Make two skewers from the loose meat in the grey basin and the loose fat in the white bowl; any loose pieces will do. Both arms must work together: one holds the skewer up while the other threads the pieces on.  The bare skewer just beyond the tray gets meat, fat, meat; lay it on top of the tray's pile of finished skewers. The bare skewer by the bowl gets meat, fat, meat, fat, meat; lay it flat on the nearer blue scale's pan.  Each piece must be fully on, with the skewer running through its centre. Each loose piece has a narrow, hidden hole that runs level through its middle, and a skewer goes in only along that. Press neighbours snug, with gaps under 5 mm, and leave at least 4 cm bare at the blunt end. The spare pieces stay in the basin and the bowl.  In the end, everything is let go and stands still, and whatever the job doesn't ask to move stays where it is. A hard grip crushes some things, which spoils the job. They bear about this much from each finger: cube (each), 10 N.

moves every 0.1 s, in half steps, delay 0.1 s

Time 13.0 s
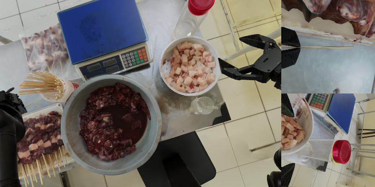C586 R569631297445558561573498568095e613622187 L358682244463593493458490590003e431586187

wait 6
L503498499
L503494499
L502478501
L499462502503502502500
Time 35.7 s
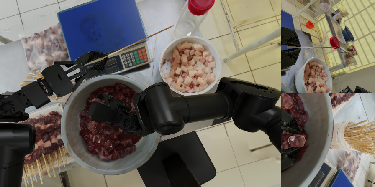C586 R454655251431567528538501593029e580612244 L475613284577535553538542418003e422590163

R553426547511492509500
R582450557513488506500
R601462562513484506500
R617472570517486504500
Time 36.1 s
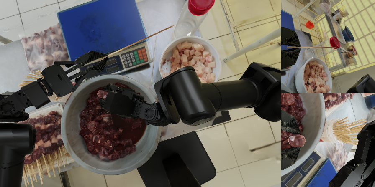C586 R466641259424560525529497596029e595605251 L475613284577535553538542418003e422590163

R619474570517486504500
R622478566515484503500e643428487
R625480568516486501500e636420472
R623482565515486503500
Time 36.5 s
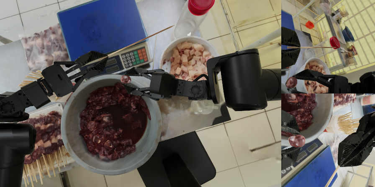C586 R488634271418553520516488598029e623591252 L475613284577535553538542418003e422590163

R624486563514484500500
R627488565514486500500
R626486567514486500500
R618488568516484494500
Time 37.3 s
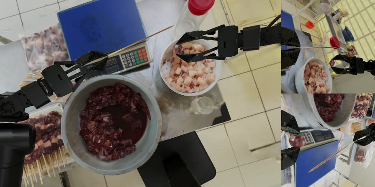C586 R530625295416554503484468593029e648560244 L475613284577535553538542418003e422590163

R517452579523474479500
R497452563518482488500
R487456549513488494500e469542525
R486470524507492497500e478532514
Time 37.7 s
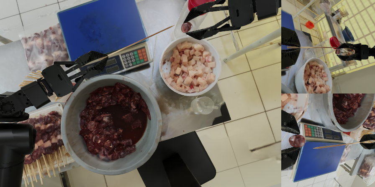C586 R534617308424565497463460584029e644564248 L475613284577535553538542418003e422590163

R482482512
R491496503
R498496503
hold
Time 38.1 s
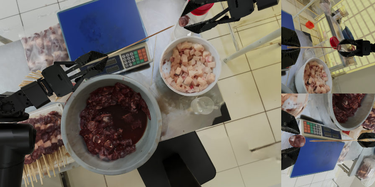C586 R532614310424565497461459582029e641568250 L475613284577535553538542418003e422590163

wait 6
R498500499
R495500497
R489500495
R483498493
R479496491
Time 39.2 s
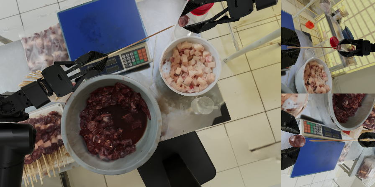C586 R531614310424565497461459582029e641569250 L475613284577535553538542418003e422590163

R478498490
R474500488
R471502486
R464500481
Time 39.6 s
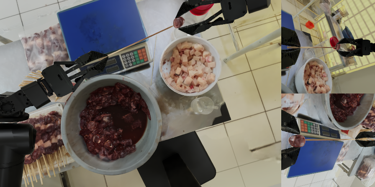C586 R527614308424565497462459582029e639570251 L475613284577535553538542418003e422590163

R458500480
R452500475
R446500474
R439500469
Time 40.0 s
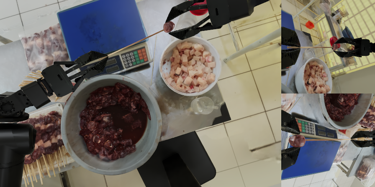C586 R519614305424565498462459583029e636573253 L474613284577535553538542418003e422590163

R436498467
R433494463
R436496467e460536514
R445498471e462532511
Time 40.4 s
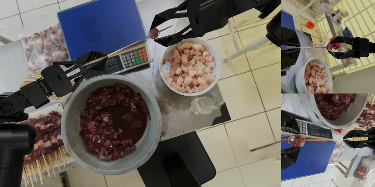C586 R507614300425566498462459583029e630578256 L474613284577535554538542418003e422590163

R453496473
R471498483
R482498488
R490498493
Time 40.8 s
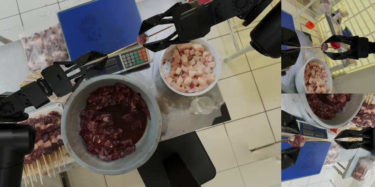C586 R500614296424565497462459583029e624582258 L474613284577535554538542418003e422590163

R494500494
R496500495
R496500495
R496500495
R496500495
R498500496
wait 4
R498500499500500500515
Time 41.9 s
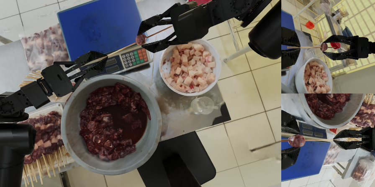C586 R499614296424565497462458582029e624582258 L474613284577535554538542418003e422590163

R498500499500500500515
R502500501500502500512
R502500504500502500505
R504502505
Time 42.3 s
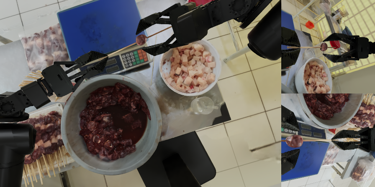C586 R499614295424565497461458582042e623582258 L475613284577535553538542418003e422590163

R504502505
hold
hold
hold
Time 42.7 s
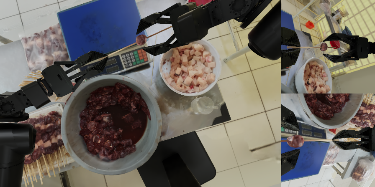C586 R499614295424565497462458582043e624582258 L475613284577535553538542418003e422590163

hold
R504496501
R509492501
R522482500
R533474498
R547478495495510497500
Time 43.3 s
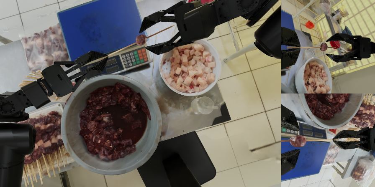C586 R502612296424565497462459583043e626580257 L475613284577535553538542418003e422590163

R557488490489518495500
R559510479486526493500
R563530474481536490500
R561540462476538489500
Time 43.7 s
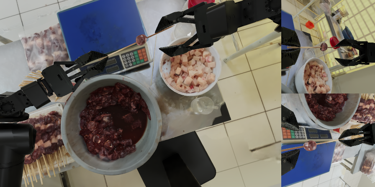C586 R513611293427568504475468592043e635575253 L475613284577535553538542418003e422590163

R560542463476540489500
R560546463476540489500e515524474
R559544465476540489500e505544474
R554550462476536489500
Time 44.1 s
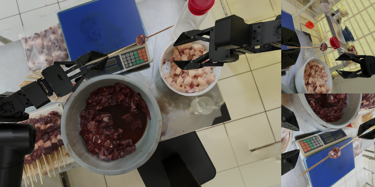C586 R527620286435575513503486599043e639577248 L475613284577535553538542418003e422590163

R551552462478534486500
R549564465482528481500
R540568469483522479500e483516508
R544578469484518473500e495484518
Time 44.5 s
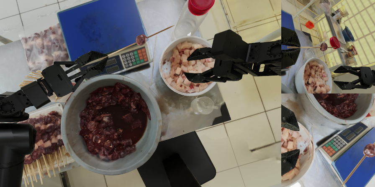C586 R539633279450585515526498597043e635587246 L475613284577535553538542418003e422590163

R557586473486518467500
R549580473487516470500
R545574475487512472500
R533552483492508480500e499470519
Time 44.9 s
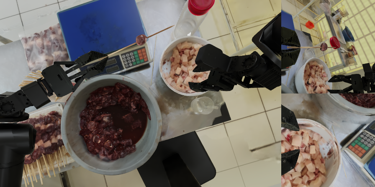C586 R549649273471595511538501593043e634584249 L475613284577535553538542418003e422590163

R519534489494506487500e503468517
R514514500500502493500
R504504501
hold
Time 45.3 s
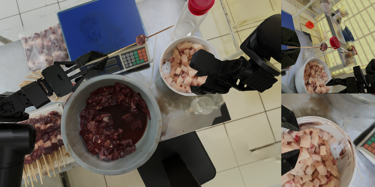C586 R552655271479597509541500591043e634581252 L475613284577535553538542418003e422590163

hold
hold
R497508501
R496516502
R490532501
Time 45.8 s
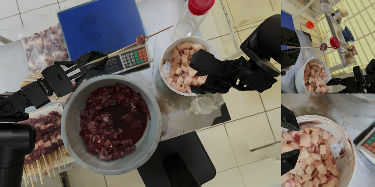C586 R552656271479597510541500591043e634581252 L475613284577535553538542418003e422590163

R487544501e492504504
R488546497e491500506
R496542502
R493534503498500499495
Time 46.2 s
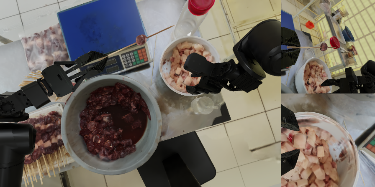C586 R550664272479597510541500591043e632583252 L475613284577535553538542418003e422590163

R492528497497500501495
R495518497500500500494
R498512496498500499494e498490506
R498506496498500499494e499488509
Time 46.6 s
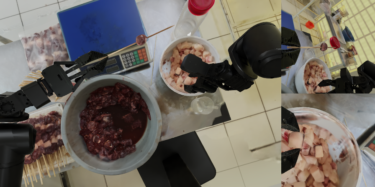C586 R549669272479597509541500591038e631585252 L475613284577535553538542418003e422590163

R502500504501500498494
R501500503500500500494
R500500500500500500494
hold
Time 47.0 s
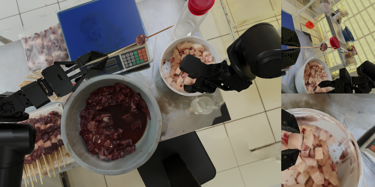C586 R549669272479597509541500591031e631583253 L475613284577535553538542418003e422590163

hold
hold
hold
R500496500500500500507
R500492500
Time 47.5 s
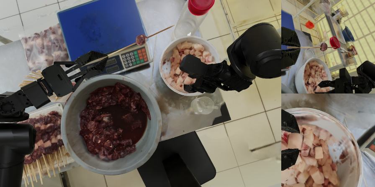C586 R549669272479597509541500591031e631583253 L475613284577535553538542418003e422590163

R500474500503498502500
R499458502505496503500
R498434511510492507500
R497418515513486509500e527444503
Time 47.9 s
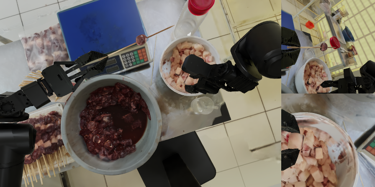C586 R549663272477597510539499592031e632580253 L475613284577535553538542418003e422590163

R492410531517476507500e518444509
R490410548522470503500
R478414569526462500500
R472418582527458499500
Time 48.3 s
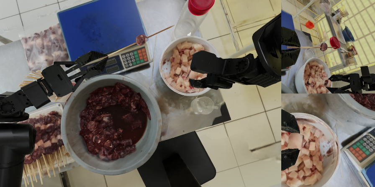C586 R548647278472595516520489597031e635571255 L475613284577535553538542418003e422590163

R465420582527456499500
R467424579527454496500
R473424581528452494500e507436507
R476420587529452493500e509444501
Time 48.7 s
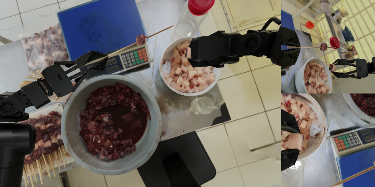C586 R541632294467592523488472595031e633563258 L475613284577535553538542418003e422590163

R481430576523464494500
R479438565518474495500
R479450546511484498500
R475460531507492500500
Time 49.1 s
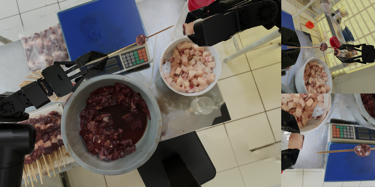C586 R536619308464589527464460584031e634556259 L475613284577535553538542418003e422590163

R481474518
R484484509
R493492503
R497496501
